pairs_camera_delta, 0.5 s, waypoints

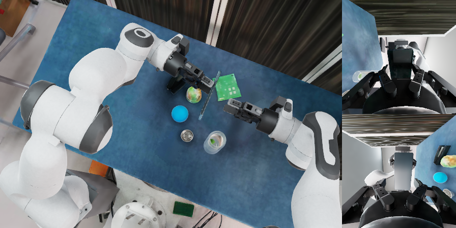R 181 -28 1234, -92 -39 6, -1 19 98, 85. L 121 -88 1260, 81 57 -12, 0 -21 -98, 69. Camera 1473, -1 -19 -98

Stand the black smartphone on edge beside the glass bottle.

R: position x=-33 y=+47 z=-39 rotation rx=-0.3 ry=+0.5 rz=-0.5 | L: position x=-33 y=+45 z=-40 rotation rx=+1.4 ry=+0.0 rz=-1.1 grip=-40
